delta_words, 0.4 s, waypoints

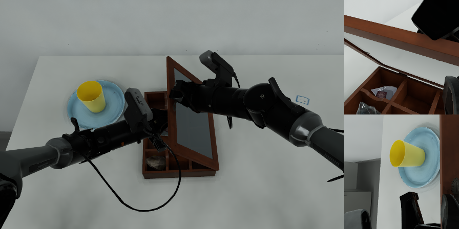R -11 532 350, -70 55 46, 63 78 3, 13. L -18 579 322, 85 25 45, 47 -1 -88, 2. Camera 740, -4 87 49, 100 4 0

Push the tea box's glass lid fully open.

R left 1 tipaway 0 open 17 L down 1 tipaway 0 close 1
